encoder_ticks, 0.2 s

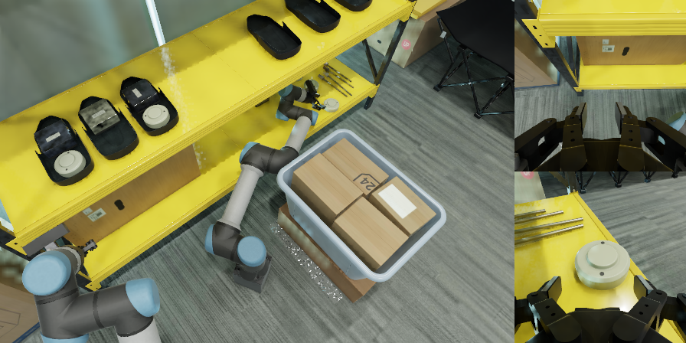R joints -269 -12 23 -143 -131 36, -20 -1250 53, -66 -50 -56, -61 79 0, 85. L joints -232 -108 66 -76 -79 -20, 370 72 618, 43 -24 -87, -49 -87 0, 35. Camera -183 142 1503, 19 -48 -86, -93 -38 0
-1016,1916,2313,416,554,2462,85,-592,824,2797,1182,1154,1815,35

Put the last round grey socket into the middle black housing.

-1026,1943,2301,363,556,2426,85,-592,824,2797,1182,1154,1815,35
